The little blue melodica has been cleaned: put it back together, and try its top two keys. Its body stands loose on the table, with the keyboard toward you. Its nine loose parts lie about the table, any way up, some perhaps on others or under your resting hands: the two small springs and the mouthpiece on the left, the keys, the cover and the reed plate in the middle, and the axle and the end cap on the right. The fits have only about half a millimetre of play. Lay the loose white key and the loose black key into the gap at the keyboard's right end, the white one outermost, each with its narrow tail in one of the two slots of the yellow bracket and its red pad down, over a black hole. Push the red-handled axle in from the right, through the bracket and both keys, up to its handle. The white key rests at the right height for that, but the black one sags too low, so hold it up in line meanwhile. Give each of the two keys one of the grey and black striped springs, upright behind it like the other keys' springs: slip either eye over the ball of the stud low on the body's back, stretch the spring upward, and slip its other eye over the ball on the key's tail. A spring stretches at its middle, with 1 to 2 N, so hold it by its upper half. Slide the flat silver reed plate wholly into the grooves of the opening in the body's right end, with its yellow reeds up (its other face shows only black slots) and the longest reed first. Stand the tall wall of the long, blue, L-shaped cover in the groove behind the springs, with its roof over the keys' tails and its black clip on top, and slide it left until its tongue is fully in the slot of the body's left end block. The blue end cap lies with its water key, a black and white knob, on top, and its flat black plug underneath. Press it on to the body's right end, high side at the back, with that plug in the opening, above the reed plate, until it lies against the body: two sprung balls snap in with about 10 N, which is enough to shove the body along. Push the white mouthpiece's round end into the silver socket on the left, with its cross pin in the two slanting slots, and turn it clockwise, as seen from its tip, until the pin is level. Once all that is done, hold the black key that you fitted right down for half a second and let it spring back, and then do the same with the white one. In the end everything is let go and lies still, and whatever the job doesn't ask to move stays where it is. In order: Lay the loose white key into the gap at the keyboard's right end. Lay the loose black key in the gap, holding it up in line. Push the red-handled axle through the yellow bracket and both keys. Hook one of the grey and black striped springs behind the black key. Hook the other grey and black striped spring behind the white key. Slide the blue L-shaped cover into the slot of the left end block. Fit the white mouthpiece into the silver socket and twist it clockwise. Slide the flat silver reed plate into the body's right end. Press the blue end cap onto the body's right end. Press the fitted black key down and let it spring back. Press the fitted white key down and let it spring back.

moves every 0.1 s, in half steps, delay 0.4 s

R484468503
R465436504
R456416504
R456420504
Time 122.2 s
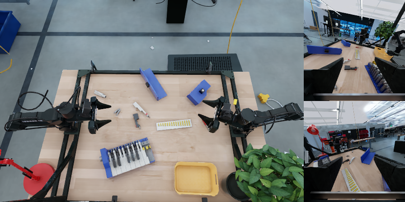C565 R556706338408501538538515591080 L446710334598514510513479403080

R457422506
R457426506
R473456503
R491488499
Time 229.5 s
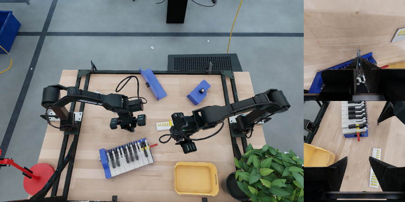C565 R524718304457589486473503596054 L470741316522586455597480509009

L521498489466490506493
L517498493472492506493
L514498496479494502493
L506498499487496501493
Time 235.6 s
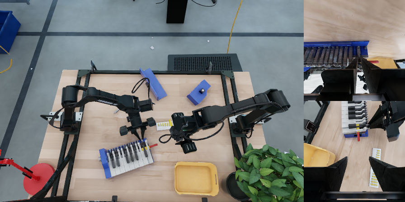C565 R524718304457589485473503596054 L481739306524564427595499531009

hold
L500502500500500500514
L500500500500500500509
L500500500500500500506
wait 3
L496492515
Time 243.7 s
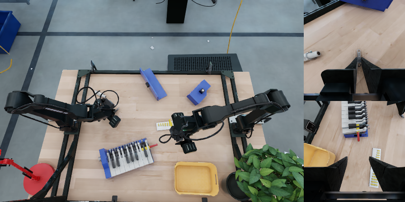C565 R524718304457589485473503596054 L441746353544578545571500429009

L507482495
hold
hold
hold
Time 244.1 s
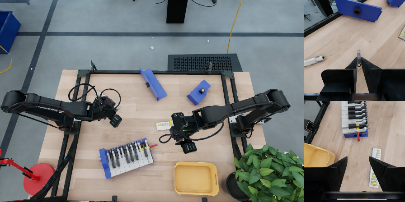C565 R524718304457589485473503596054 L446734349545578545571500429009

hold
L503496501
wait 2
L502502499497498499493
L508506492489498500493
L516508482480498500493
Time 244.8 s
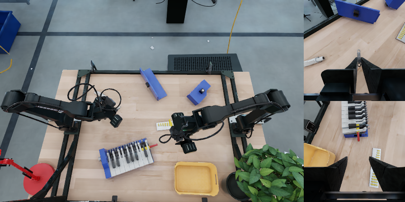C565 R524718304457589485473503596054 L446734349545578545571500429009

L525512472471494499493
L533514466463490501493
L539518459455488502493
L542518451449486502493
L544518446443482505493
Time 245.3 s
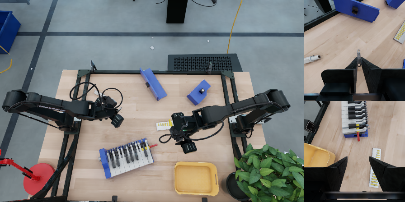C565 R524718304457589485473503596054 L449735346544582537572492432009

L548518445439478509493
L550516444435476511493
L550514444434474513493
L551512446433474516493
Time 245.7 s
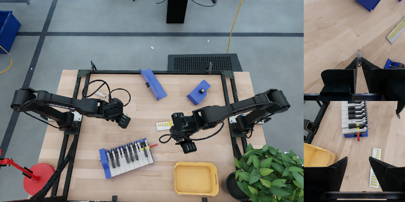C565 R524718304457589485473503596054 L457739336540591511579472446009

L551508447432472518493
L549504453435472521493
L547502458438474522493
L544498466440476523493
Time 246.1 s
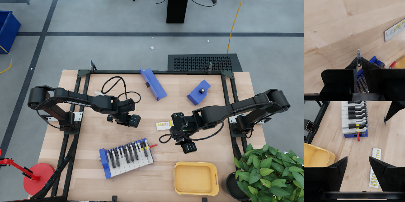C565 R524718304457589485473503596054 L467742325533591476590462478009

L541496474445478524493
L535496481451480523493
L529496487459482520493
L524496490466486517493
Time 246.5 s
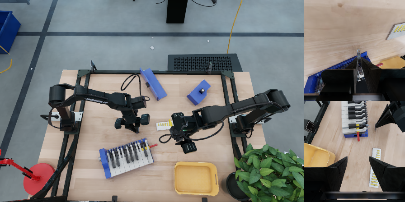C565 R524718304457589485473503596054 L477742316528578444596474511009

L519496494475490513493
L512498497485494506493
L506500499494498502493
L500502500
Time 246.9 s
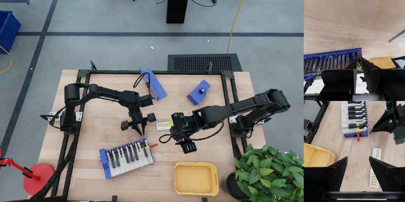C565 R524718304457589485473503596054 L483741313526563427596493529009

hold
hold
hold
hold
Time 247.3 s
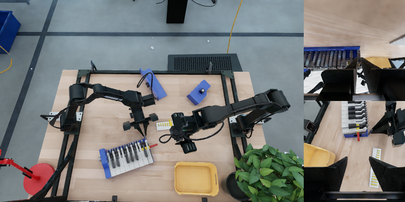C565 R524718304457589485473503596054 L485741312526559424595499531009

hold
L501502497510500502493
L502504495519500505493
L500502496513500505493
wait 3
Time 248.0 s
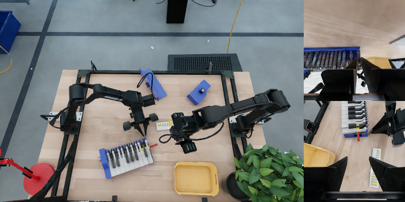C565 R524718304457589485473503596054 L485742312525564428595498531009

hold
hold
hold
L501500493
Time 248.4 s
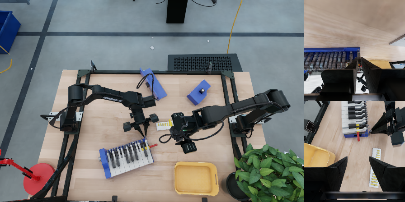C565 R524718304457589485473503596054 L485742312524566429595499531009

L502504488
L503504486
L502504488
L502502495
L499502494
L501500493
L502502490
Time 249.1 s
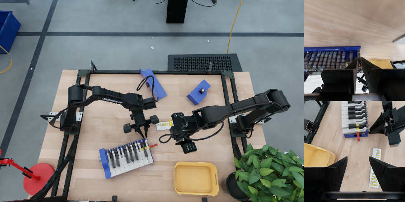C565 R524718304457589485473503596054 L486742309524566428595498531009

L502502490
L502502495
hold
hold
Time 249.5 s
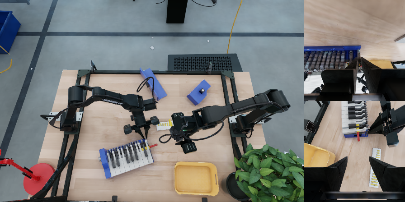C565 R524718304457589485473503596054 L486742308524565428595499531009

hold
L497496503490502498492
L495490509478502494492
L497484508482502493492
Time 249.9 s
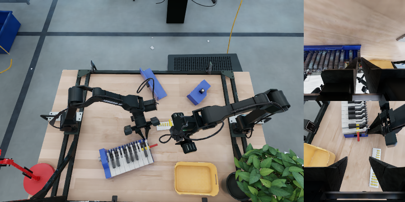C565 R524718304457589485473503596054 L486742308524566429595499531009

L498482505492500497492
L499484503
L500482500503500501492
L502486499
L502490499
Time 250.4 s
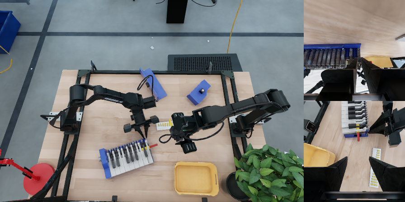C565 R524718304457589485473503596054 L486740309526557422595499531009

L502494499
L504494498
L501496497
L502496499
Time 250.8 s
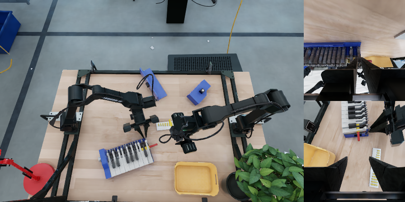C565 R524718304457589485473503596054 L485739309525559423595499531009

hold
hold
hold
hold
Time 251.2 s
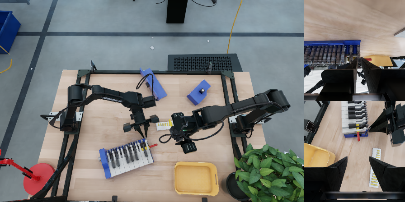C565 R524718304457589485473503596054 L486738309525559423595499531009

L501500497508500503493
L501502493516498506493
L501502493515498504493
L502504495515498504493
L502502495520500507493
L502502495516500506493
L501500497507500501493
hold
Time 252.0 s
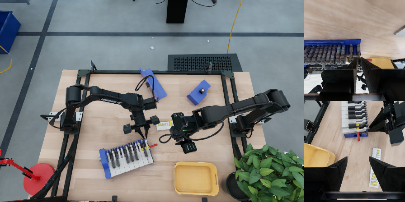C565 R524718304457589485473503596054 L486738308524566429595499531009

hold
hold
hold
hold
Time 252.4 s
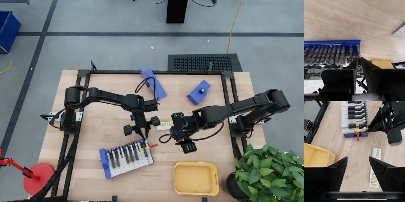C565 R524718304457589485473503596054 L486738307523572434595499531009

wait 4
L499504498
L502506499498502501492
L501508497496502500492
L500508500
L498508501
hold
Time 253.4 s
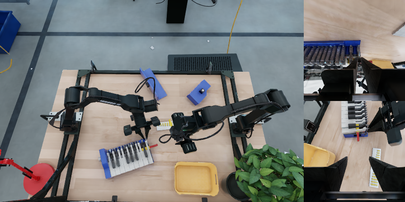C565 R524718304457589485473503596054 L486739307522572434595499531009

hold
hold
hold
L500500500500500500514
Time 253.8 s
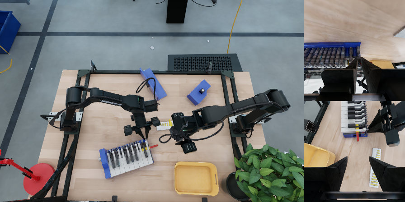C565 R524718304457589485473503596054 L486740307522571433595499530009

L500498500499500498509
L500500500498500501506
hold
hold
hold
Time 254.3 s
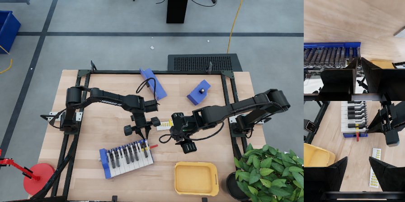C565 R524718304457589485473503596054 L486740307522570432595499530018

L495492513
L492482527
L491476534499500498538
L491478534500500500538
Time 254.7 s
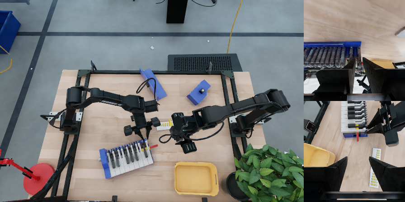C565 R524718304457589485473503596054 L486740307522570432595499530017

L495484519502500499526
L497494508500498500506
hold
hold
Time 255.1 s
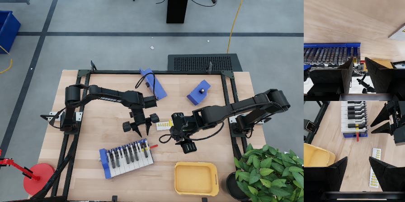C565 R524718304457589485473503596054 L485736313522570432595499530049

hold
hold
hold
hold
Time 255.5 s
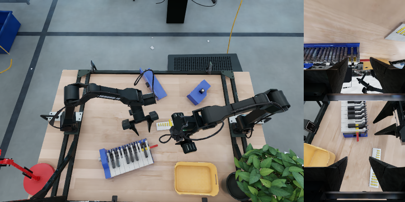C565 R524718304457589485473503596054 L484735314523570432595499530055

L500500504504502498500
L497502508505504496500
L497502514506506493500
L494502518507506491500
L494504522508508488500
L492504527510510487500
L491504530513512486500
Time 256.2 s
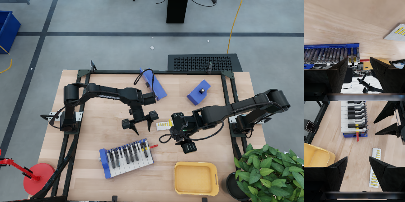C565 R524718304457589485473503596054 L484735315523571433596496528055

L488506533515514485500
L485506537517516484500
L484506539516518482500
L482508540518518481500
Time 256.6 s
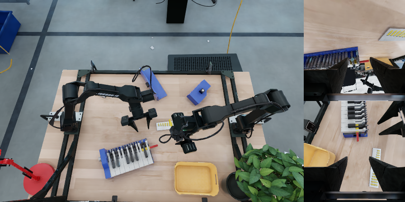C565 R524718304457589485473503596054 L482736320525573436597485521055

L480508544520520481500
L478508546523522482500
L477506547523524482500
L473506549525524483500
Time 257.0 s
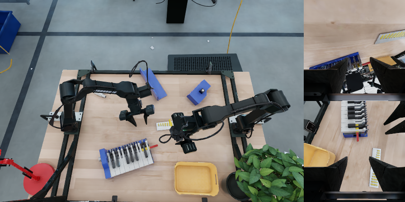C565 R524718304457589485473503596054 L479737328527577442596472507055

L471506549525526483500
L469506550525528483500
L465508550526530485500
L462508549526532485500
